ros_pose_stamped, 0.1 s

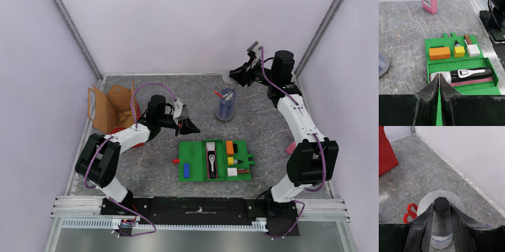R 460 -149 323, 60 79 -16, 80 -61 -1, 23. L 279 -4 177, -12 -98 -13, -99 12 2, 0. Camera -153 -5 970, 50 4 -87, 2 -100 -4
right_pose: {position: {x: 0.4596, y: -0.1490, z: 0.3231}, orientation: {x: -0.683, y: -0.336, z: -0.580, w: 0.290}}
right_gripper: {position: 0.0233}
left_pose: {position: {x: 0.2785, y: -0.0038, z: 0.1772}, orientation: {x: 0.506, y: -0.557, z: 0.432, w: 0.497}}
left_gripper: {position: 0.0000}

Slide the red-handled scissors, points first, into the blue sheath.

right_pose: {position: {x: 0.4595, y: -0.1550, z: 0.3155}, orientation: {x: -0.695, y: -0.332, z: -0.571, w: 0.284}}
right_gripper: {position: 0.0000}
